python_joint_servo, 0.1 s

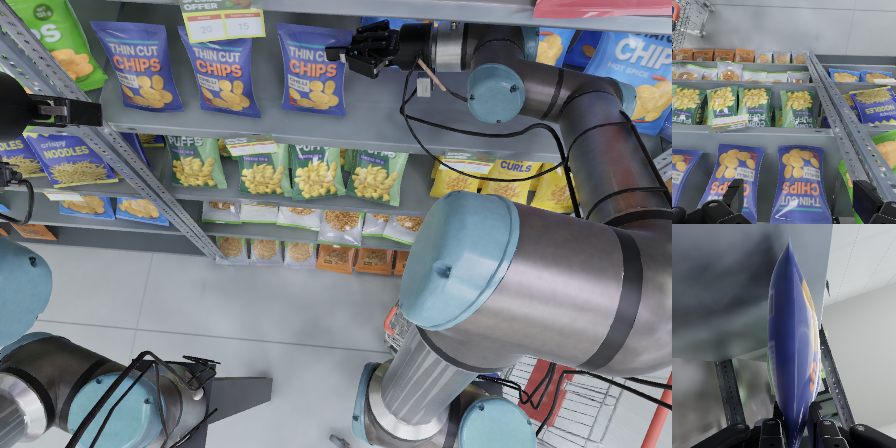R joints 78 -71 103 -100 -15 -94, 610 -6 163, 11 97 -23, -94 18 29, 22. L joints 72 -126 112 -102 -83 -16, 373 329 307, 45 -1 -89, 1 100 -1, 87. Camera 75 -41 840, 31 2 -95, 6 -100 0
right.servo_j([1.360, -1.248, 1.792, -1.745, -0.257, -1.647])
right.gripper.move(0.022)
left.servo_j([1.257, -2.194, 1.956, -1.783, -1.444, -0.281])
left.gripper.move(0.087)

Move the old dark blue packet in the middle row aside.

right.servo_j([1.235, -1.309, 1.910, -1.925, -0.254, -1.486])
right.gripper.move(0.000)
